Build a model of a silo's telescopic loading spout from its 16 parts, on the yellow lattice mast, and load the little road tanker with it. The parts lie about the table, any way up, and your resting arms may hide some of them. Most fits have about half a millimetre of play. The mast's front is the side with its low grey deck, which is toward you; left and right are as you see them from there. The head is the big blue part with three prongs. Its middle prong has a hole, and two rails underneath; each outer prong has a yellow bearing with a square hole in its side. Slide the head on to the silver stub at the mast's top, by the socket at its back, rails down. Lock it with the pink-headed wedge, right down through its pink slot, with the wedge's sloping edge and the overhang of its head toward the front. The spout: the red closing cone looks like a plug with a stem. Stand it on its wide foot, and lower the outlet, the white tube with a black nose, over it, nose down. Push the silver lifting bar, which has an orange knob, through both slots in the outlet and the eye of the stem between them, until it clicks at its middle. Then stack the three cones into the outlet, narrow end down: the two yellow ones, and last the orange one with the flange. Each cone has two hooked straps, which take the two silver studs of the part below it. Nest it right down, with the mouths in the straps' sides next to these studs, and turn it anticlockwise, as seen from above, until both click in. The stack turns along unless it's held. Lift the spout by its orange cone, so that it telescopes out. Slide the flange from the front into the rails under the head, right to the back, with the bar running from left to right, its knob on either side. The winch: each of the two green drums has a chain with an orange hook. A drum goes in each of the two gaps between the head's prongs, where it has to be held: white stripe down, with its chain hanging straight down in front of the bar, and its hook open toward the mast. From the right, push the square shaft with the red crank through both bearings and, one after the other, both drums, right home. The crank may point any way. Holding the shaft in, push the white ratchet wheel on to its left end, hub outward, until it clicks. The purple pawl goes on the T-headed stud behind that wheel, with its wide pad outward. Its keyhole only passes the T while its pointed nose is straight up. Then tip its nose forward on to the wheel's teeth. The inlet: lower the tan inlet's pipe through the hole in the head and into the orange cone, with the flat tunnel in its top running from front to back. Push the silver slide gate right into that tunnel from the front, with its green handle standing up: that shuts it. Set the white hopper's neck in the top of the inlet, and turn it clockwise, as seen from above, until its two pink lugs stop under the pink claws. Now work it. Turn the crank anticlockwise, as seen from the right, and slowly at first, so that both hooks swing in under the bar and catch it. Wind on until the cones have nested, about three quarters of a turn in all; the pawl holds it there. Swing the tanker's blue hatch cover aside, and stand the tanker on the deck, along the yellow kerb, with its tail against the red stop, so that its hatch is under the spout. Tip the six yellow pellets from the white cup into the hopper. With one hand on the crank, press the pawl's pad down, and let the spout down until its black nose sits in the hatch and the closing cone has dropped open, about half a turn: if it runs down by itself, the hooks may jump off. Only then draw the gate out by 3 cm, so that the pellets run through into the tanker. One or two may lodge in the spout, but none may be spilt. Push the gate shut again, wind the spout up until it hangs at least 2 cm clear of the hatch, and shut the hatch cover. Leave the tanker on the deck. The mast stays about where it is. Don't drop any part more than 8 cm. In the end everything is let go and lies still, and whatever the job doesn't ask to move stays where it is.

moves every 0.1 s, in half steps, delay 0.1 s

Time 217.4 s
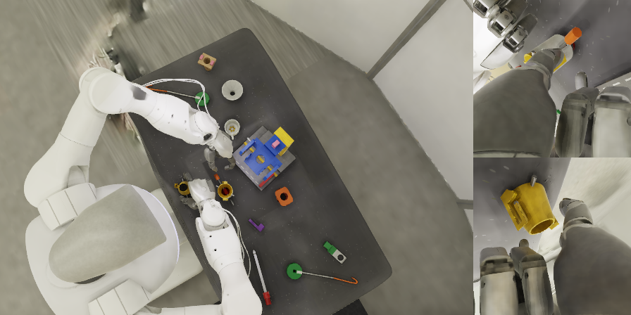C582 R449820266451587509482500402064e501737176 L484810285484581444591534523031e411710325

R497504501
R497504501
R497506501
R497508501
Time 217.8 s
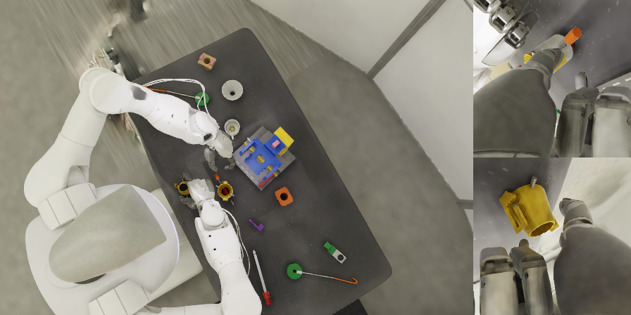C582 R449821266451587509482500402064e501738177 L484810285484581444591534523031e411710325

R497508501
R494506501
R494506501
R497504501
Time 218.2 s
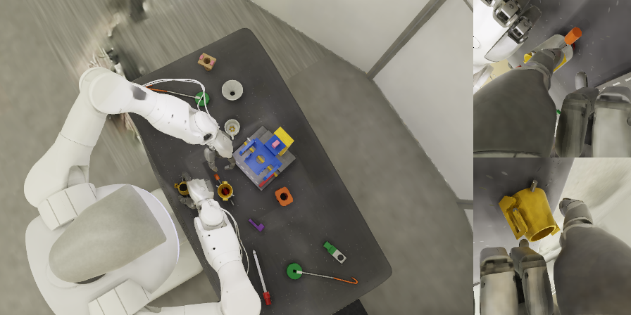C582 R448822266451587509482500402064e501739178 L484810285484581444591534523031e411710325

R500502500498500499460
R500500500498500499460
R500500500500500500462
R500500500500500500466
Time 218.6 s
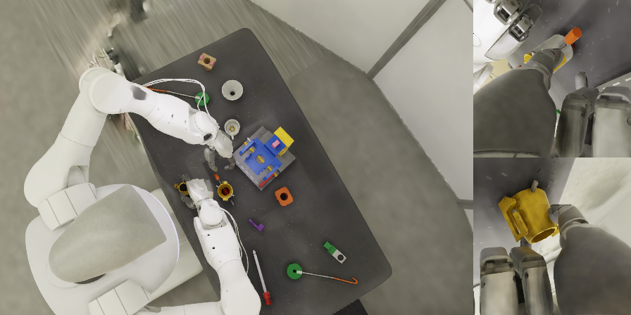C582 R447823267452587509482500402038e501739178 L484810285484581444591534523031e411710325

R500500500500500500466
R501500498500500500466
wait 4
R500470500
R500440500
R516424498500506519490
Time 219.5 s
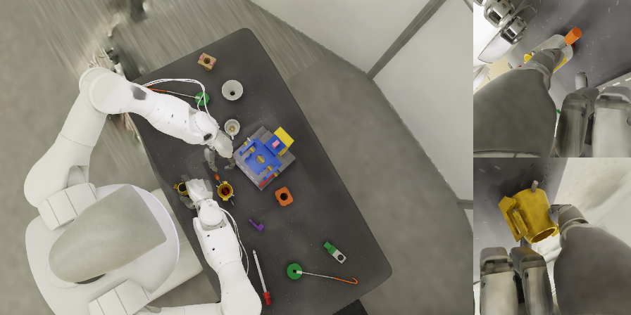C582 R447819266451587509482500402038e501738176 L484810285484581444591534523031e411710325

R529420492499512538490
R540424486498516554490
R544428483497518563490
R547440483498518565490
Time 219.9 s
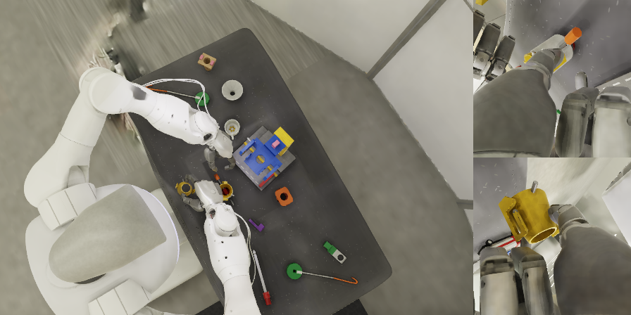C582 R453802264428568513475492404038e502735166 L484810285484581444591534523031e411710325

R547448483500518567490
R545458482500520567490
R545466482501520565490
R545472482501520565490
